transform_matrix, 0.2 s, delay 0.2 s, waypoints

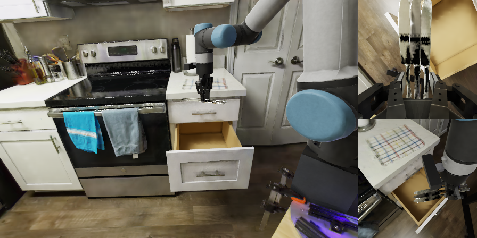R 499 0 56, -9 4 -100, 25 -97 -6, 39. Camera -9 607 355, 67 -58 -46, -67 -74 -6
matrix: 0.966 0.246 -0.086 0.499 0.250 -0.967 0.045 0.000 -0.072 -0.065 -0.995 0.056; gripper: 0.039

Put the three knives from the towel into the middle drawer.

matrix: 0.964 0.252 -0.088 0.528 0.257 -0.965 0.047 -0.012 -0.073 -0.068 -0.995 0.006; gripper: 0.000
